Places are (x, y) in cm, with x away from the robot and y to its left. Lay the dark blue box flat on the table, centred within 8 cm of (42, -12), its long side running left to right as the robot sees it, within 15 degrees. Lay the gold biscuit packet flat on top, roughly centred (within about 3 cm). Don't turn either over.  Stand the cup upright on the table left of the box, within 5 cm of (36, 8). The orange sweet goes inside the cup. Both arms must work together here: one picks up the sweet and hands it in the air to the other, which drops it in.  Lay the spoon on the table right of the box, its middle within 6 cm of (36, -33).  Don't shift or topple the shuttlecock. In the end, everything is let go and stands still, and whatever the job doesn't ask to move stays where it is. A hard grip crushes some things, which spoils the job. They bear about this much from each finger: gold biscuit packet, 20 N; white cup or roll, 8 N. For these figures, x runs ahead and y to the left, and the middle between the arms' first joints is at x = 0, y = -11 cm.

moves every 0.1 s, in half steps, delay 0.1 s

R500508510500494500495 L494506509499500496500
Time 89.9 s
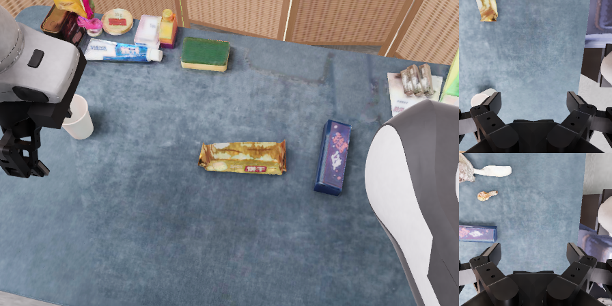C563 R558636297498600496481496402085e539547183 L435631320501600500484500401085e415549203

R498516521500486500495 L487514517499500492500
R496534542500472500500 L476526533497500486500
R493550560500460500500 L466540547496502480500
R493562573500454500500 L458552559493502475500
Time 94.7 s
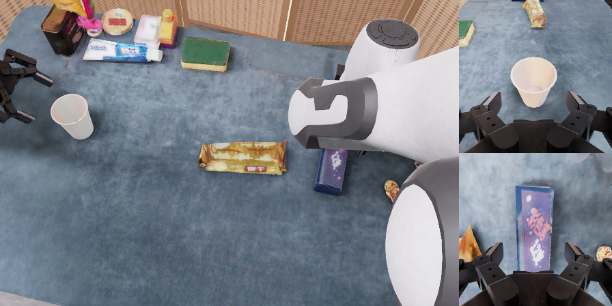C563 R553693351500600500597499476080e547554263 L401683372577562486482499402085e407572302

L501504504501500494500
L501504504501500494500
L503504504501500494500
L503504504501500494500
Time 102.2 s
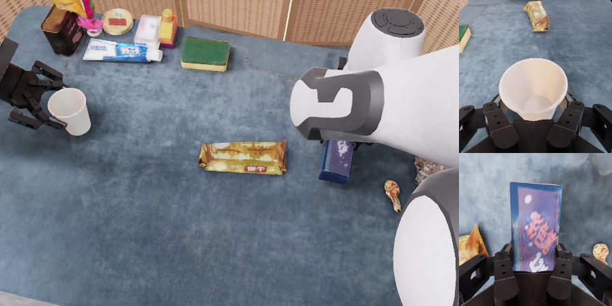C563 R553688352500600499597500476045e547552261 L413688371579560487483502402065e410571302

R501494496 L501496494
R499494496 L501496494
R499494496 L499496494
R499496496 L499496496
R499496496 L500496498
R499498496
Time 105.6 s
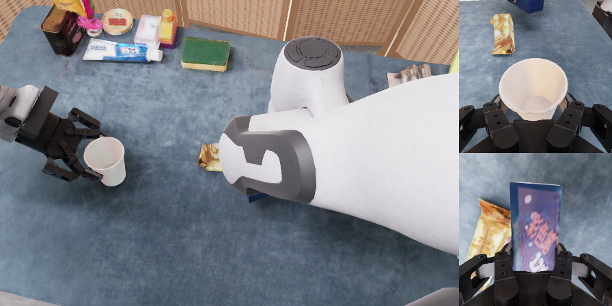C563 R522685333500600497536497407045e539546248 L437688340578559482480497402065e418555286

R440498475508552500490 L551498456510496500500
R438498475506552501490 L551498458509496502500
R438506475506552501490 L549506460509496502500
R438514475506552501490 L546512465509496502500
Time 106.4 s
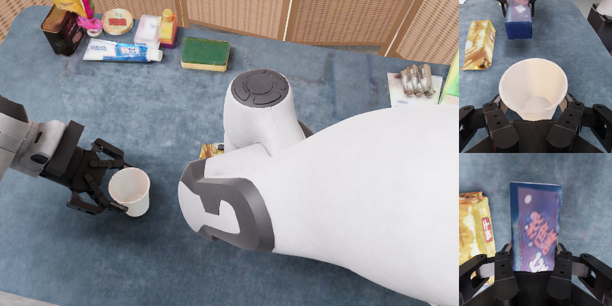C563 R506689323500600498486498401045e535546246 L450690325579559483480497402065e421550278

R490558514504506499490 L503528516508496500500
R491556518 L501530518507496503500
R491550518 L501532518507496503500
R491544518 L501528518506498501500
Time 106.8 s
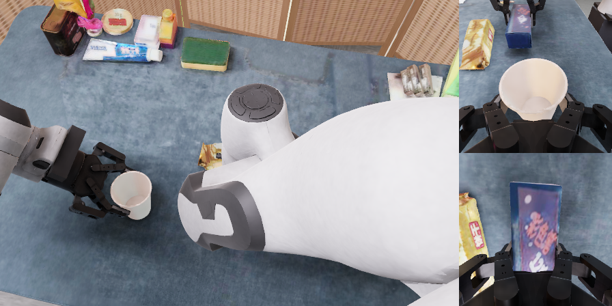C563 R506695322500600498483498401045e533547249 L450691324579559484481498402065e421550279

R492540520 L503524518506498501500
R490536520 L501522518506498501500
R490536522 L502520520506496501500
R490534522 L502518522506496501500
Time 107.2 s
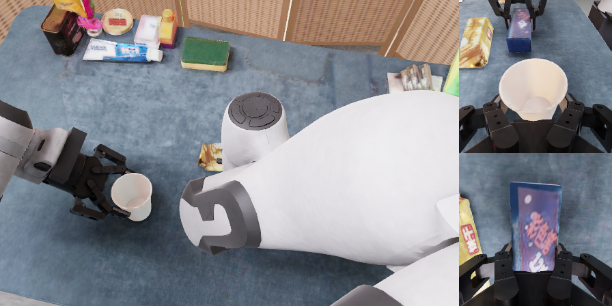C563 R506698322500600498483498402045e532549252 L450692324579559484481498402065e421550279

R490534522 L502518520506498501500
R490528522 L502518520506498501500
R490522522 L502518520506498501500
R490518524 L502518520506498501500
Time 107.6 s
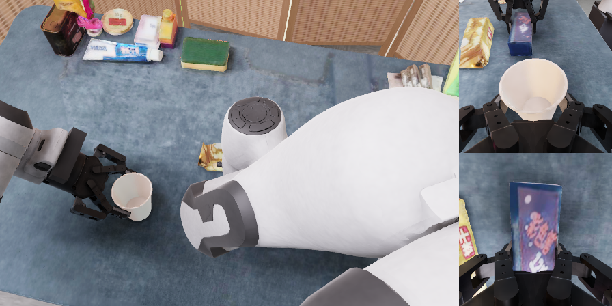C563 R506700322500600498483498402045e531550254 L450692324579559484481498402065e421550280

R490516524506498501490 L502518520506498501500
R490516522506498501490 L502518520506498501500
R492516522 L501516518
R492516520 L499512515
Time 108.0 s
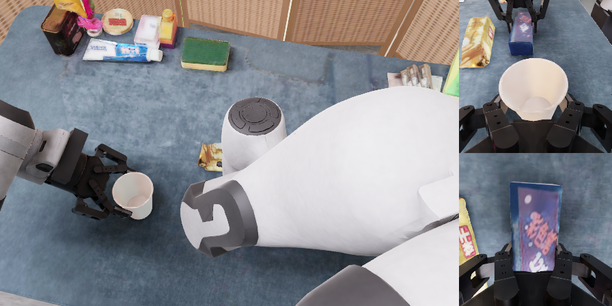C563 R505700322500600498483498402045e531550254 L451694325579560485481500402065e422551280

R492516520 L496508513
R492516520 L496502509
R492516520 L495500507
R492516520 L495498505
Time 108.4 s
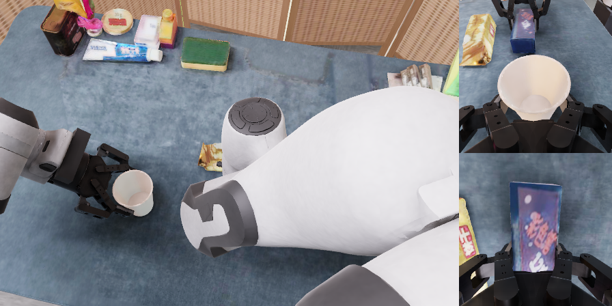C563 R505700322500600499483499402045e531550255 L451695326578560485481501402065e422552282

R493516516 L497496505
R496512513 L496496503
R500506508 L496496503
R501502508 L496496503
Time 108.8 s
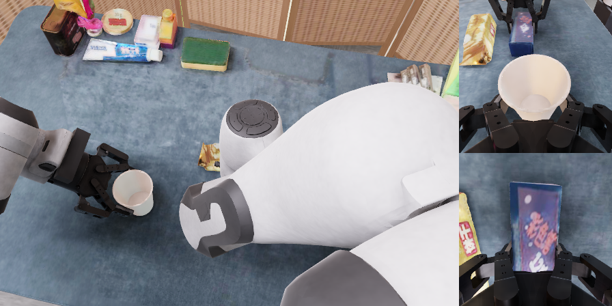C563 R504703324499600500483500401045e530551256 L451695326578560486481501402065e422552282

R501498506 L496496503
R503498506 L496496503
R503500504 L498496502
R503500504
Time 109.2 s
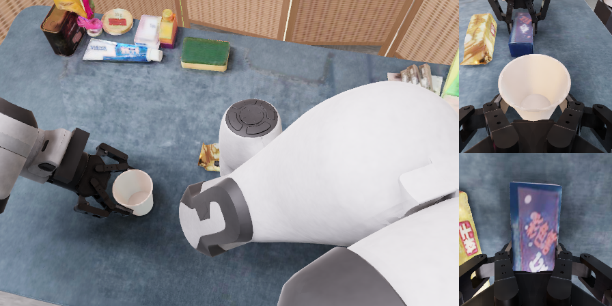C563 R504702324499600500483500401045e530552257 L451695327579560486482501402065e422552282

R503500504
R503498504
R503498504
hold
hold
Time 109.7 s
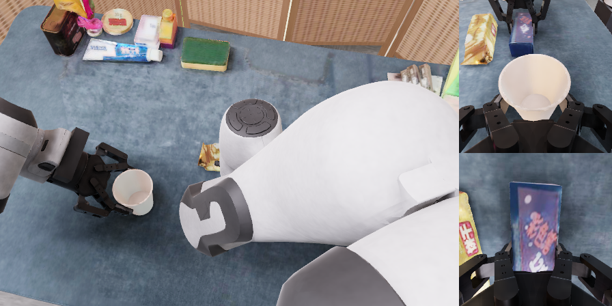C563 R504702324499600500484500401045e530552257 L451695327579560486482501402065e422552282

hold
R500498502500498498523 L500496500500500500519
R500498502500500498523 L500496500500500500519
R500496500500500500523 L500494500500500500516
R500496498498500500517 L500494500500500500507
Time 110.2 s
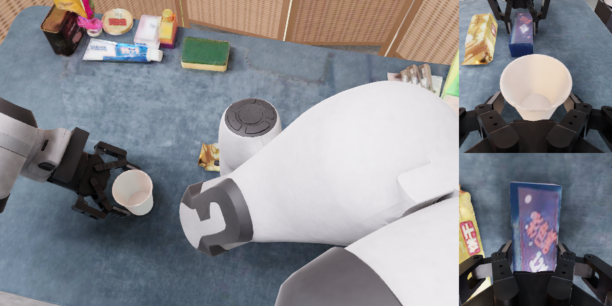C563 R504702325500600501484501401060e530552257 L451695327579560486482501402085e422552282

R502480498498500500508 L496484499
R501462496 L490474500
R507426495 L480454502
R512392490498496498500 L472438501
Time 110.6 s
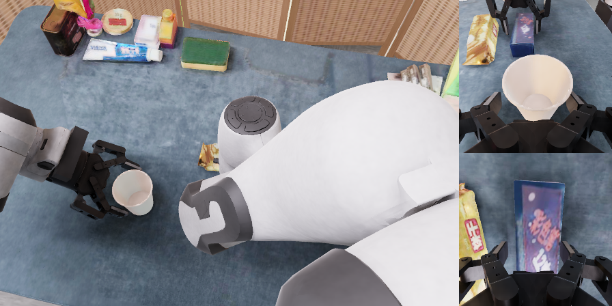C563 R504701326500600502484502401068e531551255 L450694328579560487482502402085e421551281

R548382485496482499500 L461414499
R584384480496468499500 L453398499
R609414473496460501500 L474404503495498507500
R622442467496458501500 L499414506496496513500
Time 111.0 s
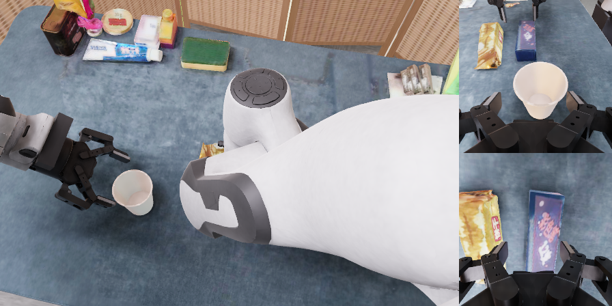C563 R511685328500600502495502400068e535546245 L444683330578561488482503402085e419547273

R605466462496462501500 L519434503497496515500
R596476461494460501482 L545460502496496521500
R593480462494458501482 L563484500497496527500
R583482466494462501485 L567498497497498527500
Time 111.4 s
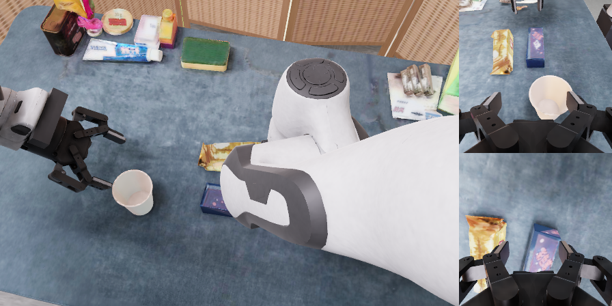C563 R526682327500600502513502401056e541543239 L448675335574566490485502401085e419544264

R587482467496460501494 L573502500497496529500
R591484466496458501500 L573502507497494529500
R583484468496462501500 L565500508499492527500
R589488467496462501500 L567500510499492527500
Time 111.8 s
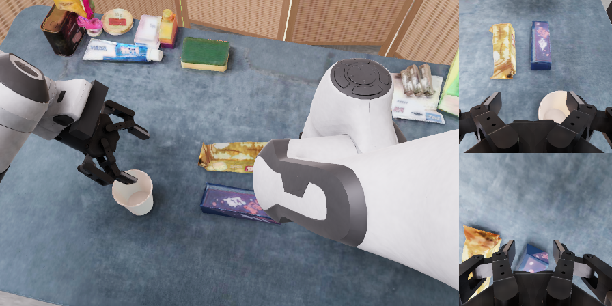C563 R539681326501600502531502405050e544542237 L459676337564576490485500401085e423543261

R592490468496458501500 L568500514501490526500
R583492468496462501500 L562498515501492524500
R586494469496460501500 L567498518501492526500
R588496469496458503500 L567498522499492529500
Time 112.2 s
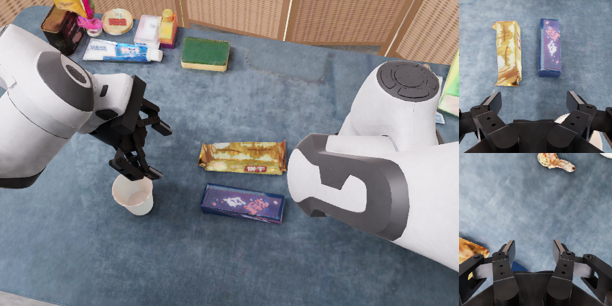C563 R550681325501600502545501411050e546542236 L468676339556582493489499401085e426543260

R580496471496460503500 L561500523499492527500
R584498472496460503500 L566504526499494529500
R587502473496460503500 L566510528499494529500
R579502475496462503500 L563514529501494526500
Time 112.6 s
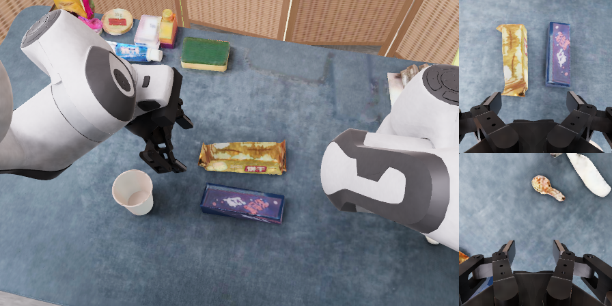C563 R565681323501600501563500422050e549542236 L479675343545589495492498400085e430543260

R581504478496462503500 L567516532501492528500
R586508482496460503500 L570516534501492528500
R579508487496462503500 L565516532501492526500
R583512488496460503500 L567518532501492528500
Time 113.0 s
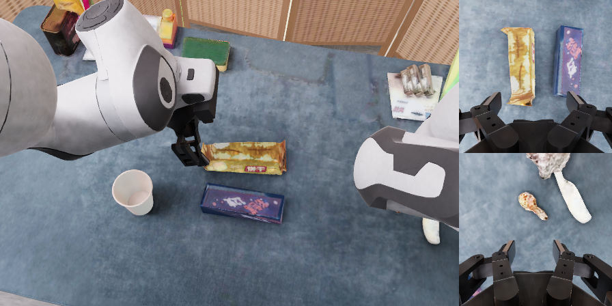C563 R578682320502600501576500435050e551542236 L489675346533594497495498400085e434545264

R586514492496460503500 L568522534502492530500
R578514491497464505500 L561524531501492526500
R576524494497460505500 L557536532501490528500
R570532493497458505500 L546546530502490530500
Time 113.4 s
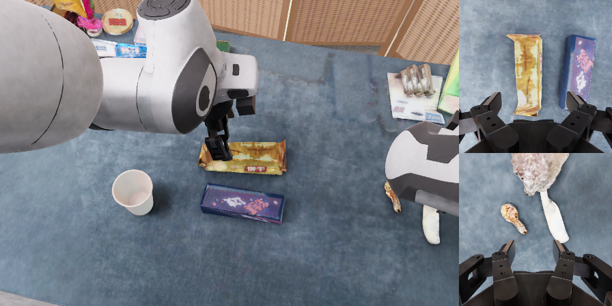C563 R590683319502600501586499450050e553544240 L499677349521598498498499400085e439547268

R556534495499464504500 L531546525501492526500
R542542498499468504500 L522546520501494524500
R528544499499472504500 L509542517500494520500
R518544501501474504500 L503538514502494520500
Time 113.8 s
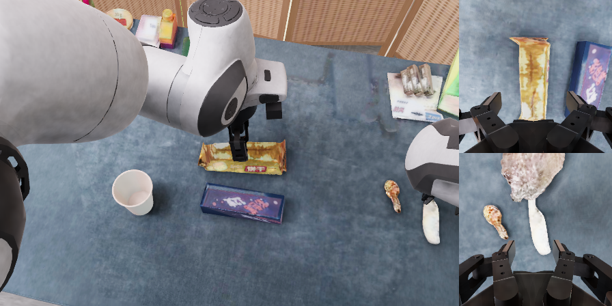C563 R598687318502600500593498465050e555546245 L504683351511599499500499400085e445551273

R512540500501478504500 L500530512501494518500
R508532500501482504500 L500524510501496514500
R504528501501486504500 L500518508500496512500
R502524502501488504500 L498518509500498512500
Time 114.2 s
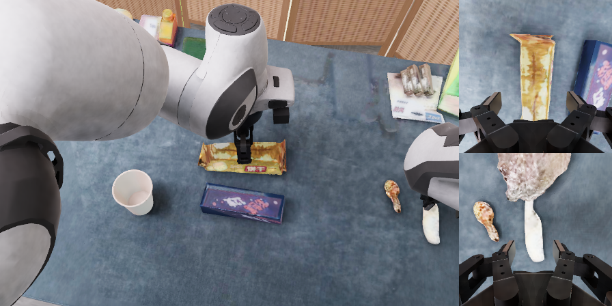C563 R600692318502600499596498472050e555547250 L504686352507600500502500400085e448553275

R500524502501488506500 L495518507501498514500
R500524500501488506500 L495518505501498514500
R502524500501488506500 L497518505502496512500
R502518500501492504500 L497514505502498510500
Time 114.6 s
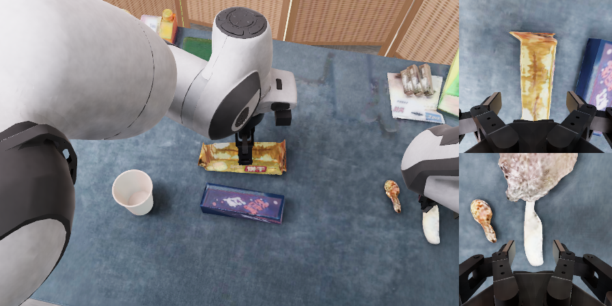C563 R600695319502600499597498478050e556549252 L504689352504600499502499400085e449554277

R500512500503494504500 L495510507502498510500
R498508500503496504500 L495506507501498508500
R498506500503496506500 L495504507501498508500
R498504498501498506500 L495502507501498508500
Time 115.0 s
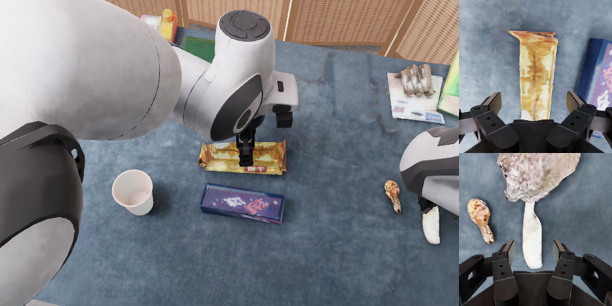C563 R600696319502600499598498479050e556549253 L504690352503600499503499400085e450555277

R498504498 L495502505501498508500
R498504498 L495504505501498508500
R497504496 L495504505501498508500
R497506496 L495504505501498508500
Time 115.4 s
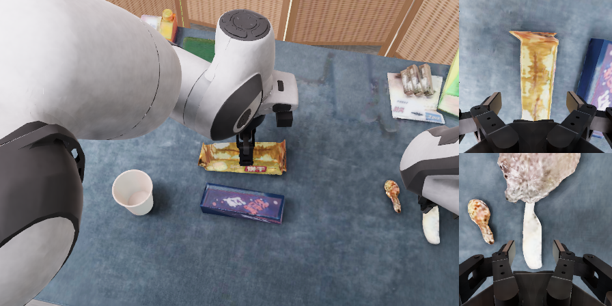C563 R600696319502600500598498479050e556549253 L504690352503600500503499400085e450555277

R497504496 L495504505501498508500
R498504498 L495504505501498508500
R498502498 L498504502501500506500
R498502498
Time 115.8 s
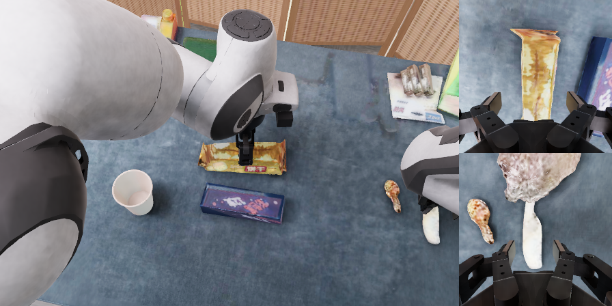C563 R600696319501600500598499479050e557549254 L504690353501600500503500400085e451555277

R498502498
R498502498
R498502498
R498502498
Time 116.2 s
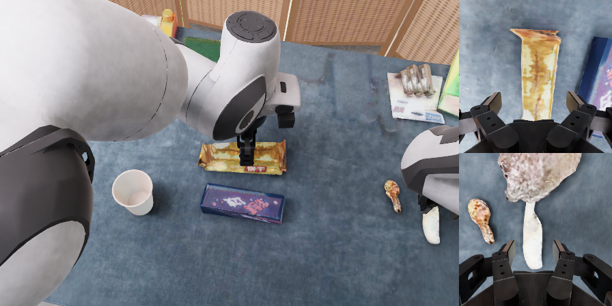C563 R600696319501600500598499479050e557549254 L504690353500600500503500400085e451556277

hold
hold
hold
hold
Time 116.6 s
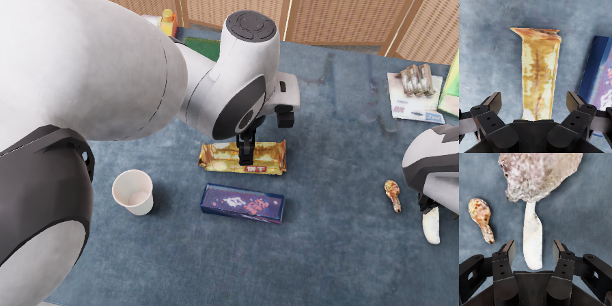C563 R600696319500600500598500480050e557550254 L504690353500600500503500400085e451556277

hold
hold
hold
R500506498 L498508500
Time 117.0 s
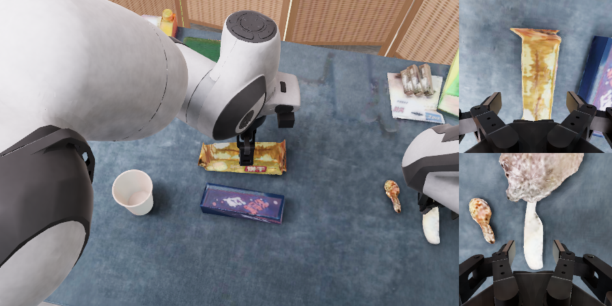C563 R600696319500600500598500480050e557550254 L504690353500600500503500400085e452556277

R500512498 L498518500
R500518498 L500528500
R500522498 L500536500
R500522500 L502540502
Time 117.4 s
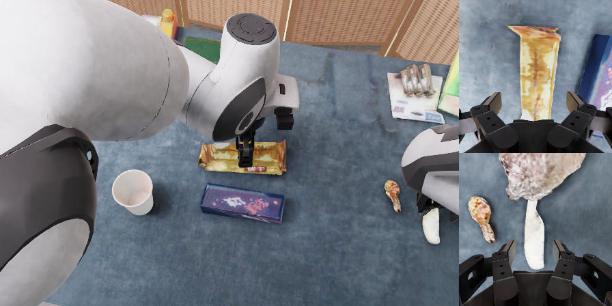C563 R599698318499600499598501480050e557550255 L503693352499600499503499400085e452557278

R503524504 L505540505
R503524506 L507540507
R505524505505498495500 L507538507
R507518505505498495500 L509528506
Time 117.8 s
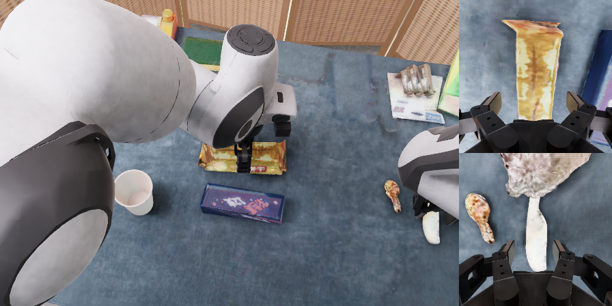C563 R599701318498600498598502480050e558551257 L503698352498600499503499400085e454559280

R507516505503498495500 L509526506
R507514505 L509522506
R505512505 L509522504503502495500
R505510507506500497500 L509518504
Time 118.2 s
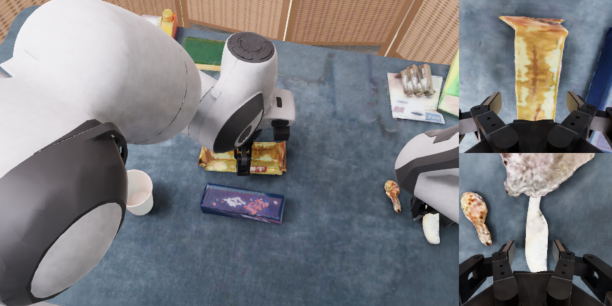C563 R599703317498600498598502480050e558552258 L502701352498600499503499400085e455560282

R507508507506500497500 L509518504
R507504505505500495500 L511518504
R509502504505500495500 L511520504
R507502505505500495500 L511518504
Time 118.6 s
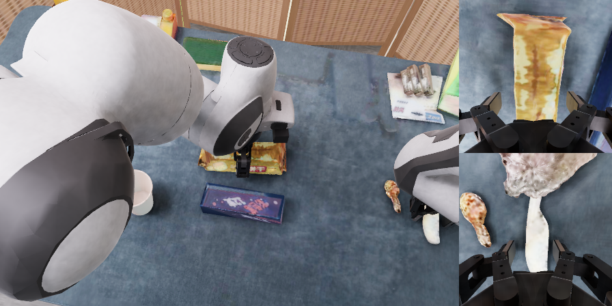C563 R599704318498600498598502480050e559553259 L502703352498600499503499400085e456562283

R507502505503500495500 L511514504
R505502505 L511510502
R505502505 L511506502
R505502505 L511504502
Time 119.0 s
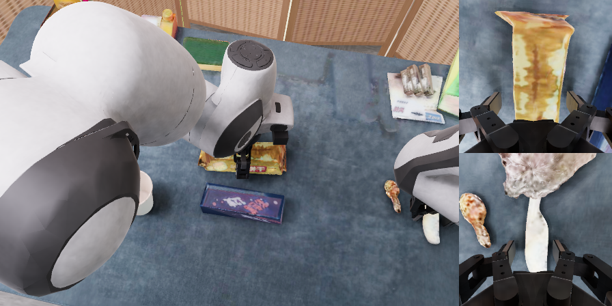C563 R599704318498600498598502480050e559553259 L502705352498600499503499400085e457562283

R505502503 L511504502
R505502503 L511504502
R505502503 L508504500
R505502503 L506504499
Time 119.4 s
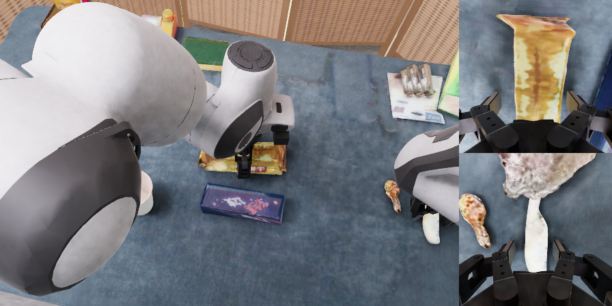C563 R599704318498600499598502480050e559553259 L503705353499600500503501400085e457563283

R505502503
R505502503
R505502503
hold
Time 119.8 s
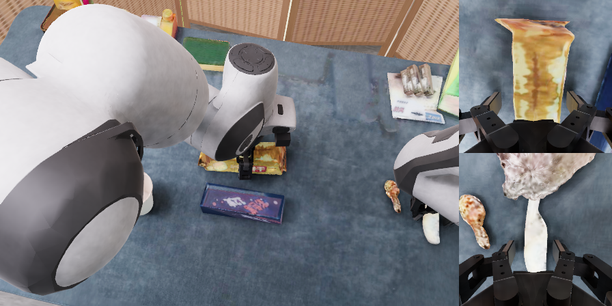C563 R599704318499600499598501480050e559553259 L504706352499600501502501400085e457563284

hold
hold
hold
R497498496
